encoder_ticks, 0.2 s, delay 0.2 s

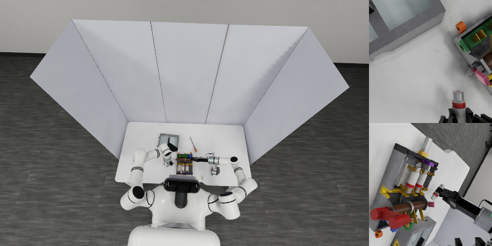R joints 22 92 -118 -55 131 64 128, 340 -71 202, 15 91 -39, -48 42 77, 26. L joints -67 -100 157 58 -78 -59 -23, 330 132 53, 0 0 -100, -51 -86 0, 19. Camera -82 -11 1504, 50 2 -87, 6 -100 1
2304,3092,707,1424,3535,2781,3504,26,1289,915,3840,2703,1161,1374,1782,19

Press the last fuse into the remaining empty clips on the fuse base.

2304,3092,707,1424,3535,2781,3504,24,1319,1039,3786,3016,1235,1263,1405,8
